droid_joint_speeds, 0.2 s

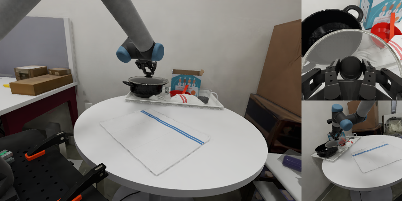R joints -172 -46 81 -164 -86 -5, 818 262 207, 60 16 -78, 25 -97 0, 43. Camera 49 -368 358, 75 58 -32, 63 -78 5

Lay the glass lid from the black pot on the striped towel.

[-0.27, -0.39, 0.78, -0.37, 0.16, -0.21, 0.97]
